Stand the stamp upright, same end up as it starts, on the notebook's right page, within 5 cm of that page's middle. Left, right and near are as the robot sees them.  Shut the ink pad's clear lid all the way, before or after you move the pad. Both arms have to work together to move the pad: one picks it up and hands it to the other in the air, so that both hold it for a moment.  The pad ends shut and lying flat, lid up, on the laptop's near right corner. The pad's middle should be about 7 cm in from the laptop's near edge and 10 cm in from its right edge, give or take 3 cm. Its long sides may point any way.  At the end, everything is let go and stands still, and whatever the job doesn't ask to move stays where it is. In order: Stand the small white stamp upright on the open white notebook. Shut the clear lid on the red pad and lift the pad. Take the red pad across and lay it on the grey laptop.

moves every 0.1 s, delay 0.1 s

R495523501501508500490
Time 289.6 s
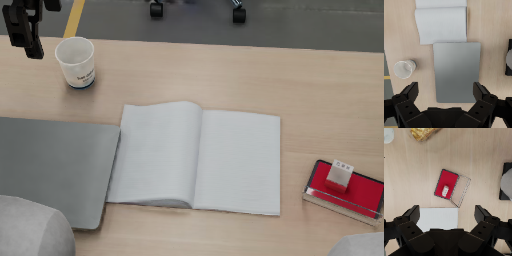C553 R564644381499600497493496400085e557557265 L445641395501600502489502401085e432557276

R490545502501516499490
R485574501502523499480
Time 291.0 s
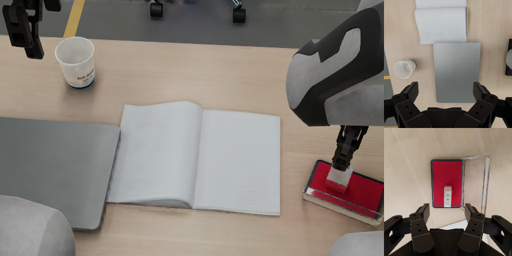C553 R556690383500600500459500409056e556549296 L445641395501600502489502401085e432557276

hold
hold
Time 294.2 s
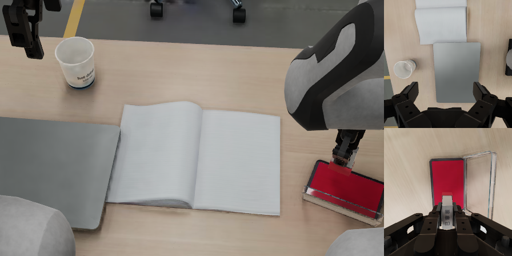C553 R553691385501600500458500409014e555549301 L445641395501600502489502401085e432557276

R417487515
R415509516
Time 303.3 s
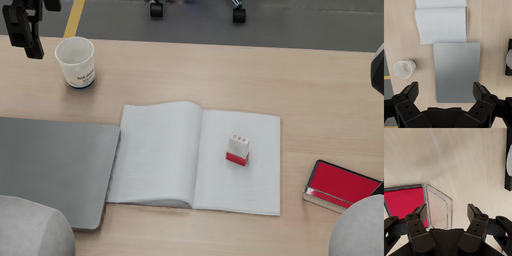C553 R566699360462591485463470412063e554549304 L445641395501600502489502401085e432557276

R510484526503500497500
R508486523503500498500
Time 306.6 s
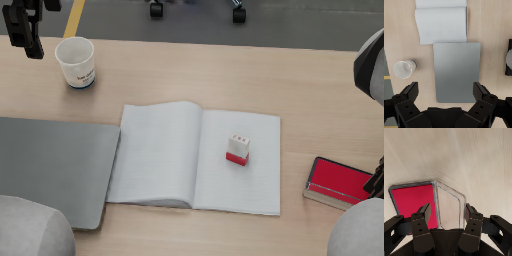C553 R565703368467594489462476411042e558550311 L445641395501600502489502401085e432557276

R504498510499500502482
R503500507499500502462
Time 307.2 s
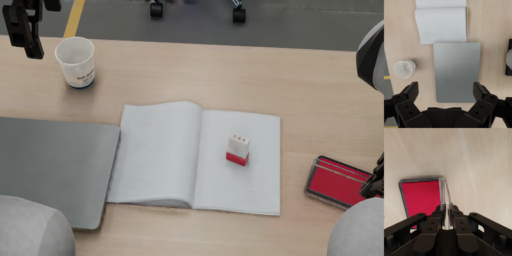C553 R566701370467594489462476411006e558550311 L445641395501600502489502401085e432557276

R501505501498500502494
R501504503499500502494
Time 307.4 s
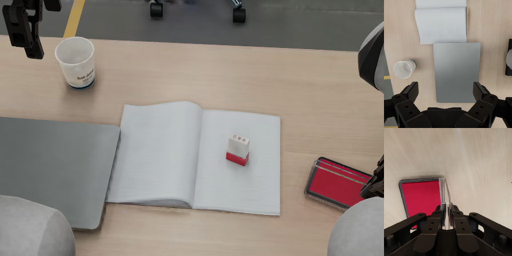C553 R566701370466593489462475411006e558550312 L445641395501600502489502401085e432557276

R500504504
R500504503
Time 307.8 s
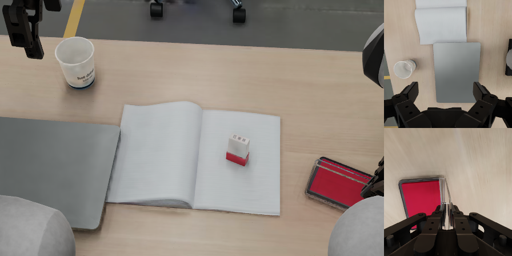C553 R566702370464593488461474412006e559550313 L445641395501600502489502401085e432557276

R499503502
R499503502
R499503502
R499503502
R499503502
R499503502
R499503502
R499503502
R500492504502499499494 L507503501500503497500
R501480505503499499494 L514506501499505495500
R502458508505499498494 L525510502499509491492
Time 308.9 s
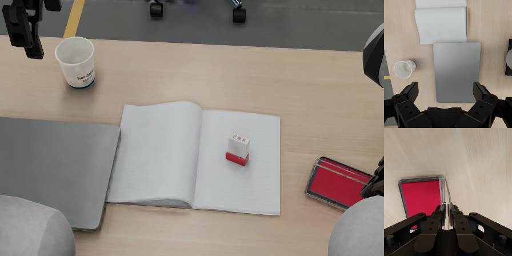C553 R566701370464593488461474412006e559550312 L445641395502600502488502401085e431557276

R504437510508499497494 L533514503499511488492
R495422512511500494494 L536518504498513486488
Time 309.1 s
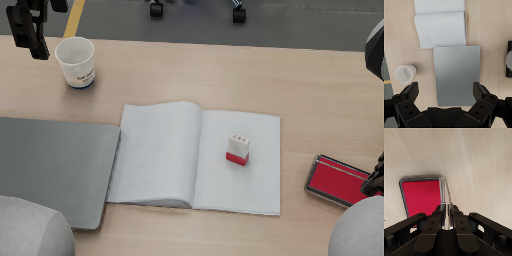C553 R566694373463592489463475411006e555550306 L450642395508600501482502402077e430557277

R485414512513501492494 L537520505498514486495
R461428509513502491494 L537520506498514486491
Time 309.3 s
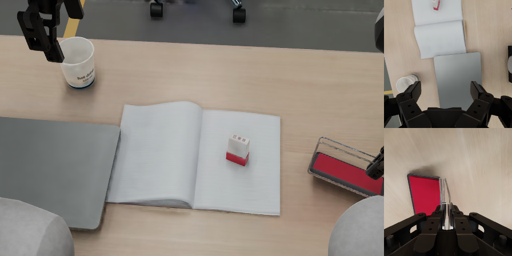C553 R566685375464593492462478410006e549550298 L454643395513599500477503403073e428556279

R440444507513503491494 L537520506498514486495
R422466505513504493494 L537519506498513486491
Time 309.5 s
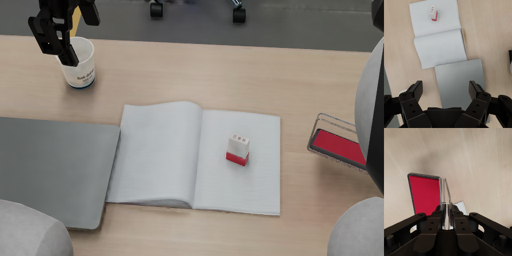C553 R560675379468595498460484409006e542553286 L460646395519598497471503404068e427555282

R415483502511504494494 L537519506498513486495
R417492500511504495494 L537520506498513486491
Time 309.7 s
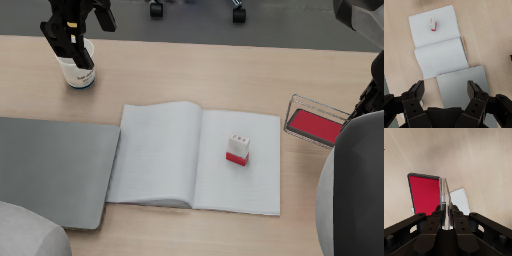C553 R546671380471596501459489409006e539556277 L465648395526596495465504406063e426554285

R422495503511505495494e490520458 L536520505498513487495
R424494506512505496494e491517468 L533522505499511489492
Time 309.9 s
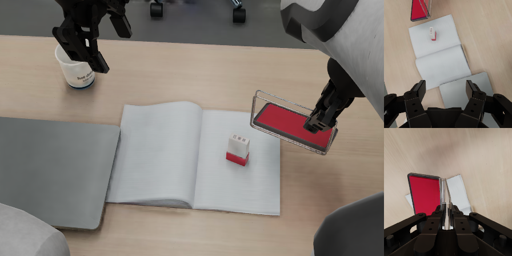C553 R533671381473596505458493410006e537558272 L470650395532594492460506409059e425553289

R425492508512506496494 L531524505499510491500
R426489510511505497494 L525525504499507493495
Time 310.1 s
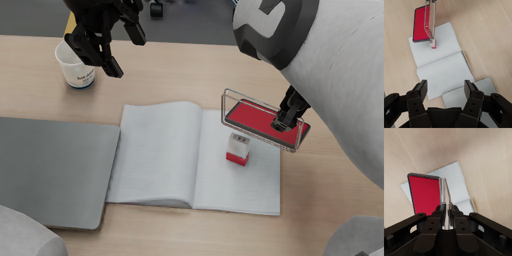C553 R522671382476597509456497410006e536559270 L474653395536593490455507411055e425552293

R427488511511505498494 L521525503499505495500
R437489510510504499494 L516524502500503496500
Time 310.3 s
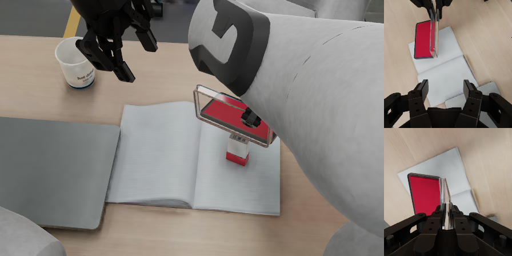C553 R509669384480597514454504411006e534560268 L478657396538592488453507412053e426551297

R446491509508504500494 L512522501500502497500
R465495507505503501494 L510520500
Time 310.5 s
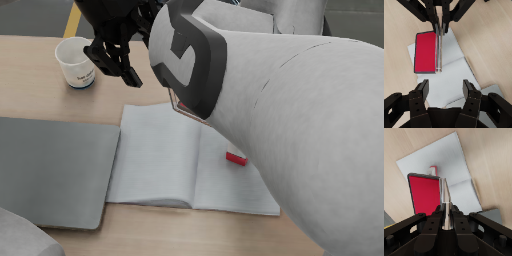C553 R503668385481597517454507412006e533561268 L479659395538592487452508412053e426551299

R481497506504503502494 L509518500
R493498506503503503494 L509517500
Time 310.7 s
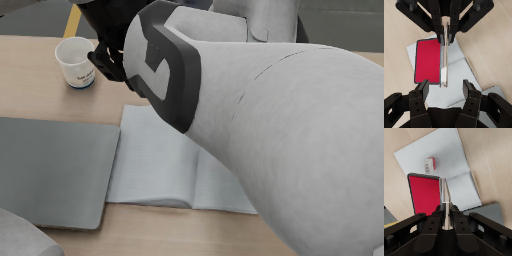C553 R499668385481597518454508412006e533561268 L480661395538591487452508412053e427550300

R498499506503503502494 L509517500
R498499504502502502494 L509518500
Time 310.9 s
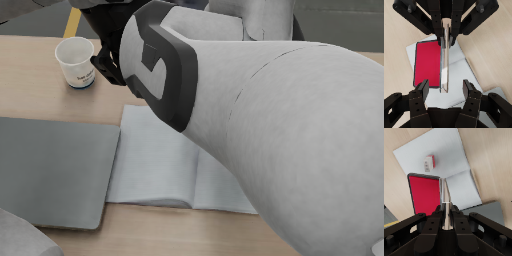C553 R499668386481597518453508412006e533561269 L481663395539591487452508412053e427550301

R497498504503502502494 L509519499
R497498502502501502494 L507515500
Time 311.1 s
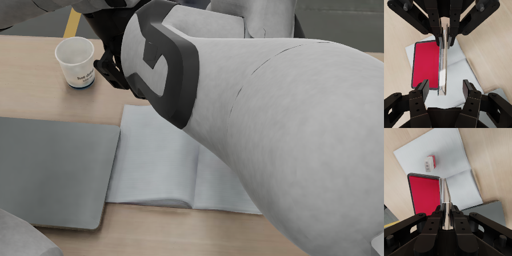C553 R499668386481596519452508413006e533561269 L482665395539591487452508412053e427550303

R498499501 L506511500
L504508501
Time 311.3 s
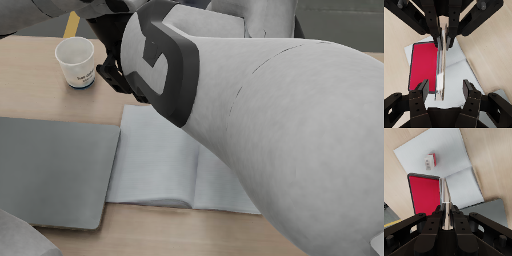C553 R498668387480596520451508413006e533561269 L482666394539591487452507412053e428550303

Re497504495 L504506502
Re497503495 L504505502
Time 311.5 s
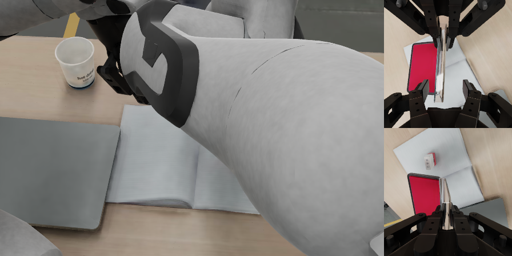C553 R498668387479596520451508413006e533561269 L482666394539591487452507412053e428550304

L504505501
R503499500 L503505501
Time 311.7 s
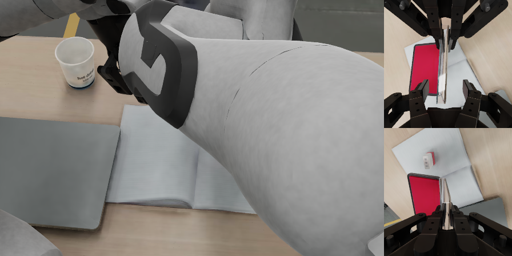C553 R498668386479596520451508413006e533561269 L483666395539591487452508413053e428550304

R503498501 L502504500
R503498500 L501502500
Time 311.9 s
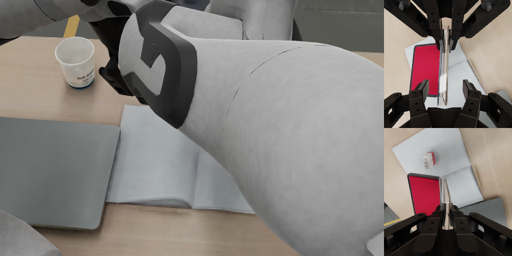C553 R498668387479596520452508413006e533561269 L483667395539591487452508413053e428550305

R502498500
R501498499
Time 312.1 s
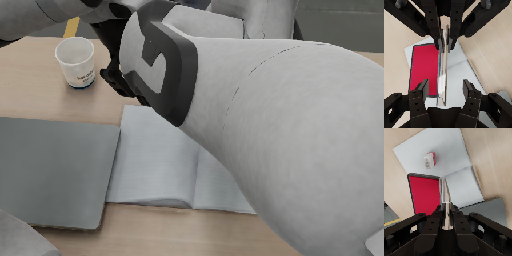C553 R498668387479596520452508413006e532561269 L483668395539591487452508413053e428550305

hold
hold
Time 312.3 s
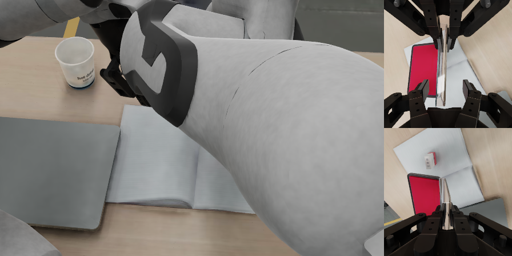C553 R498668387479596521452508413006e532561269 L483668395539591487452508413053e428550305

R500500498
hold
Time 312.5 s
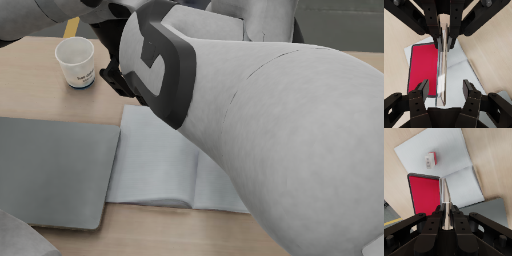C553 R498667387480596521452509413006e532561268 L483668395539591487452508413053e428550305

hold
hold
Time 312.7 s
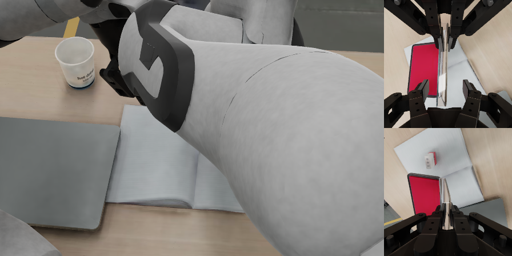C553 R498667387480596521452509413006e532562268 L483668395539591487452508413053e428550305

hold
hold
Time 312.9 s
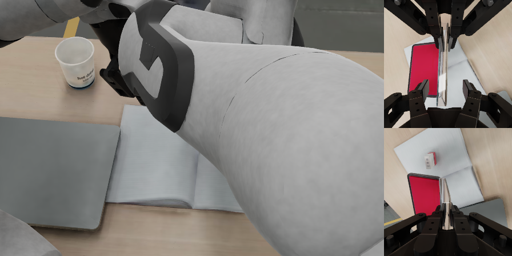C553 R498668387480596521452509413006e532562268 L483668395539591487452508413053e428550305

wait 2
L500499500500500500460
L500499500500500500460
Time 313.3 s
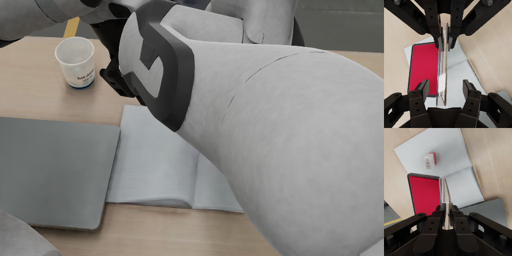C553 R498668387480596521452509413006e532562268 L483668395539591487452508413046e428550305

L500499500500500500460
L500499500500500500461
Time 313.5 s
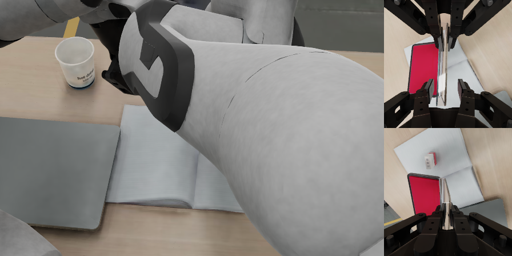C553 R498668387480596521452509413006e532562268 L483668395539591487452508413025e428550305

L500499500500500500475
L500500500500500500488
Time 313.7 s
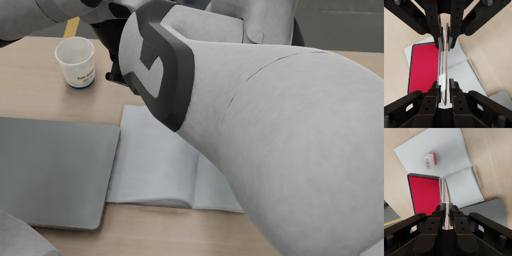C553 R498668386480596520452508413006e532562268 L483668395539591487452509413006e428550305

L500500499500500500494
L500500499500500500494
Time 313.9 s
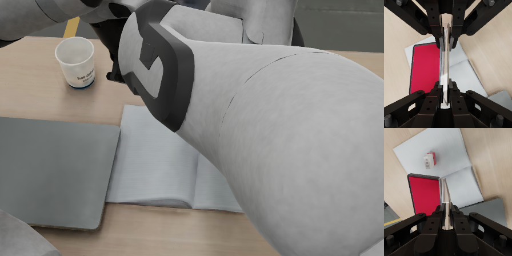C553 R498668386480596520452508413006e532562268 L483668395539591487452509413006e428550305

L500500499500500500494
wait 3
R501500500500501500540
R501500500500501500540
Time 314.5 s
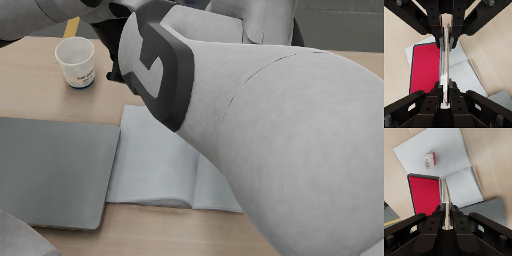C553 R498668386480596520452508413013e532562268 L483668395539591487452509413006e428550305

R501500500500501500540
R501499501501500500540
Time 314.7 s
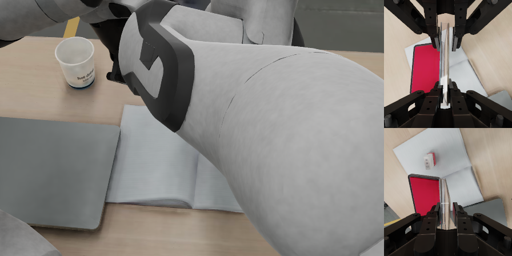C553 R498668386480596520452508413032e532562268 L483668395539591487452509413006e428550305

R507476496501500500528
R513453491501500500515
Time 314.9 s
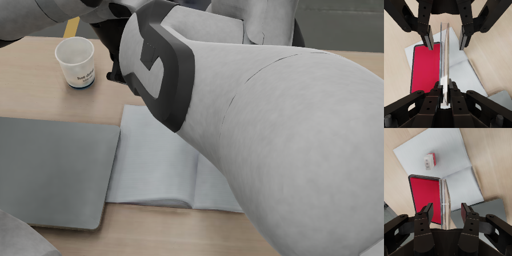C553 R499666387479596520451508413058e532562267 L483668395539591487452509413006e428550305

R533444487 L492502498500504500494
R549442485 L483503497500509500494
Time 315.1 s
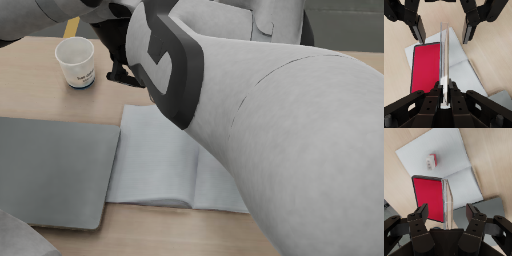C553 R503658386478596520451507413059e533565261 L483668395540591487450509414006e428550305

R562454485 L467506494499517501494
R570468484501498498500 L452508493499524502494
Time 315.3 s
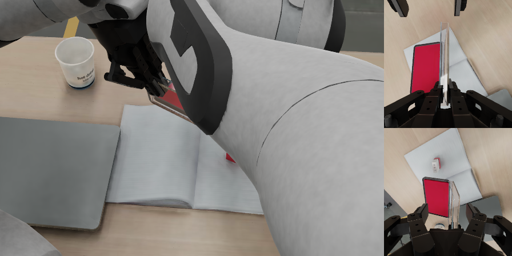C553 R510651385478595521450507414059e534568256 L481668394540591485446510416006e428550305

R564481485500497498500 L440510494499529503494
R556488487500497498500 L433511496499532503494
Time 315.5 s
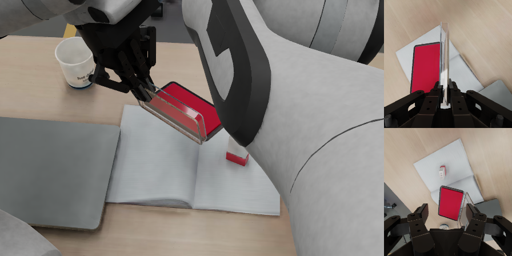C553 R520647383479595522450508414059e535571251 L474670392537591480435510425006e427550306

R536493491500497498500e492513489 L431511498499533504494
R521496493499497497500e490510494 L430513499498534504494
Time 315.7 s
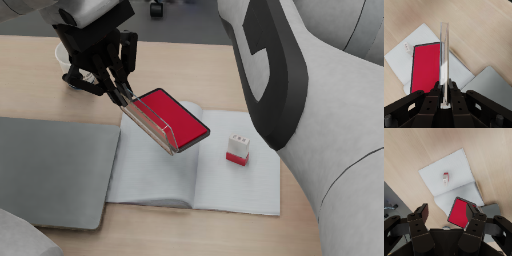C553 R526646382478595522449508414059e534573249 L464670391533591475423511437006e426550306

R510498494499497497500 L430515499497535505494
R506499495499497497500 L430516499497535505494
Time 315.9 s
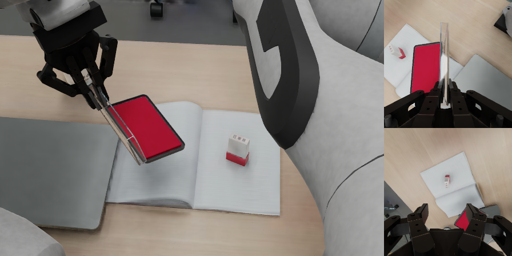C553 R528646382478595522449508414059e534573249 L455672390528591471413511451006e426550307

R504499495499497497500 L429516499496535505494
R504499495499497497500 L428516499496535505494
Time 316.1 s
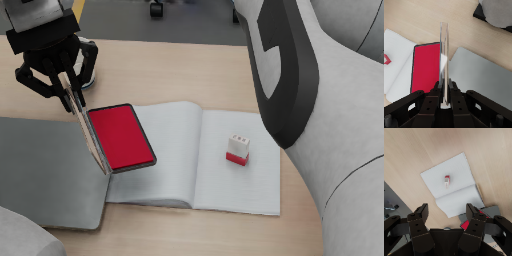C553 R528646381478595521450508414059e533574249 L446674389521592467406510467006e426550310

R504499497500498497500 L428519499496534505494
R503498499 L428522498496533505494
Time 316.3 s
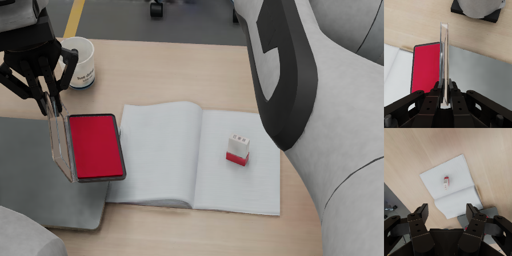C553 R528646381479596521451508413059e533574249 L437676389514592464402509484006e426550312

R502498500 L443534499496526505494
L458545501497518505494
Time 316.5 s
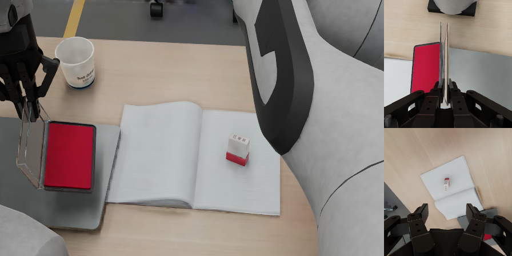C553 R529646381480596521452509413059e533575248 L428679387508592461400508498006e427550315

Re493503501 L473548504498511505494
Re493502501 L481548503497507505494
